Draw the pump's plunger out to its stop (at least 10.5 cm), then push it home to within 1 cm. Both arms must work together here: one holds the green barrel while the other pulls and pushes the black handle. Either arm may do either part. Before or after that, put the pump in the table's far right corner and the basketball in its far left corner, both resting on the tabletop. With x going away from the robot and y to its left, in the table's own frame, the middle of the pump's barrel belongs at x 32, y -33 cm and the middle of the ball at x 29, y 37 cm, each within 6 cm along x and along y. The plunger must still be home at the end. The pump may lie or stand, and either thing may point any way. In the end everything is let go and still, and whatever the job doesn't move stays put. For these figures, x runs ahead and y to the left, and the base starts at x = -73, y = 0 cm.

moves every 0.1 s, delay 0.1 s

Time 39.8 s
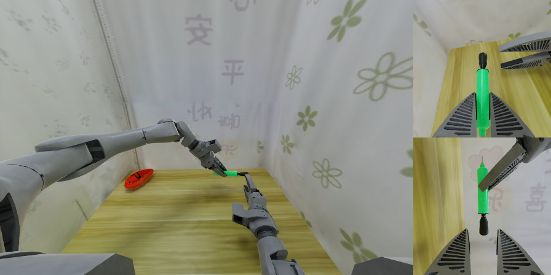C527 R554618360507513599500401513059e563590193 L529620373564576508498512401027e411536312 E500527

hold
R501501511
R502502521
R505501531
R505502536501500499500
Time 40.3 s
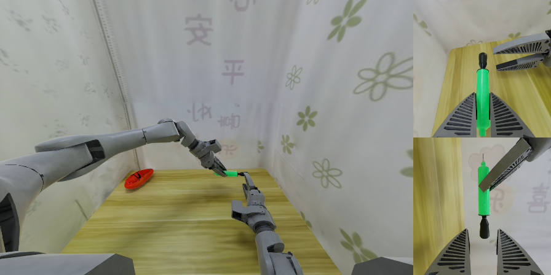C527 R554620367506514599500401514059e563594198 L529620373564577508498513401027e412536312 E500527

R504500530
R503499521
R503499511500500501460
R503500504500500501460
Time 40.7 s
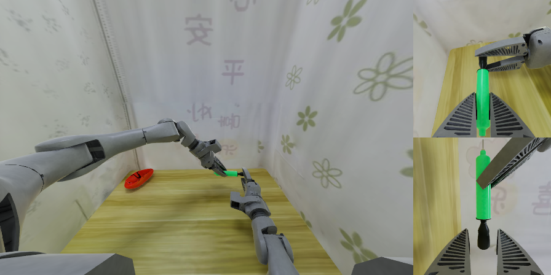C527 R555620375506513599499401513040e562598206 L529620373564577508498513401027e412536312 E500527

R502500501500500500460
R502499500500500500476
R502499500500500500476
R502500500500500500476
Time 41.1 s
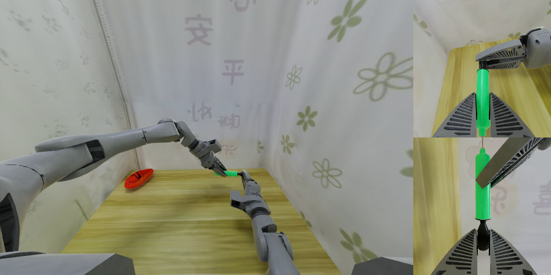C527 R555620376506513599500401514025e562599206 L529620373564577508498513401027e412536312 E500527

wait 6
R511500499
R522500499
R531500498
R536500497
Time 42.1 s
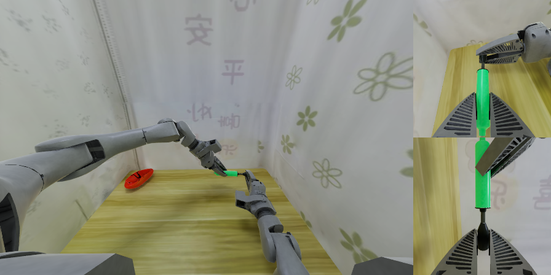C527 R564620375506513599500401513025e567598205 L529620373564576508498513401027e412536312 E500527

R537500496
R536500496
R529500497
R522500497
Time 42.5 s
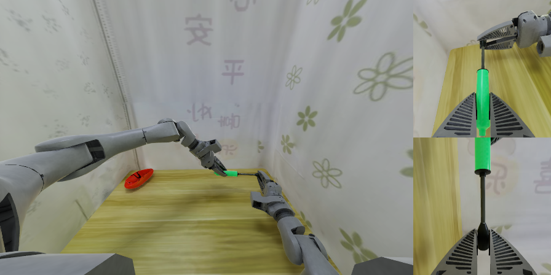C527 R578620374506513599500401513025e574597204 L529620373564576508498513401027e412536312 E500527

R515500498
R512500498
R506501499
R505501500
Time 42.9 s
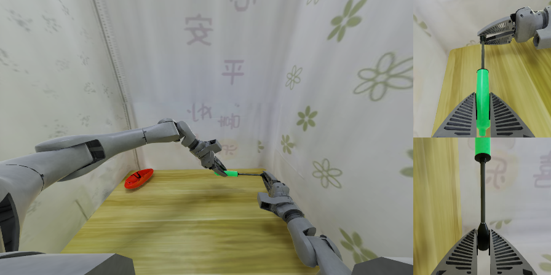C527 R583620374505513599500401513025e578596203 L529620373564576508497513401027e412536312 E500527

R505501500
R505501500
R505501500
R505501500
R505501500
R505501500
R505501500
R505501500
R505501500
R505501500
R505501500
R493501501
R482501502
R468501503
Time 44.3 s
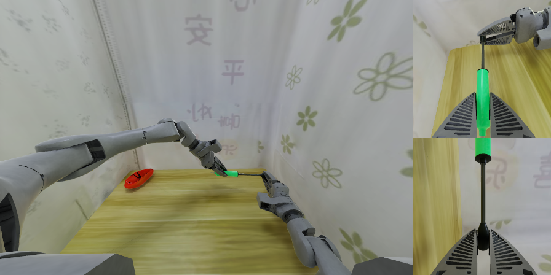C527 R580620374506513599499401513025e576596203 L529620373564576508497513401027e412536312 E500527

R462501504
R461500505
R461500505
R468500504
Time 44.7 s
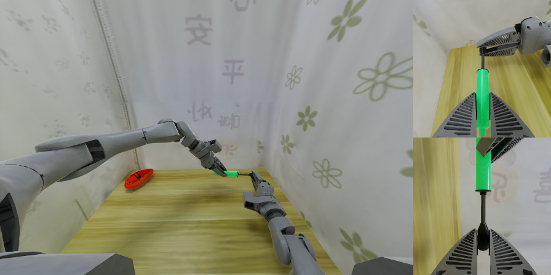C527 R564620375505513599499401514024e569598205 L529620373564577508497512401027e412536312 E500527

R475500504
R482500503
R485500503
R492500502
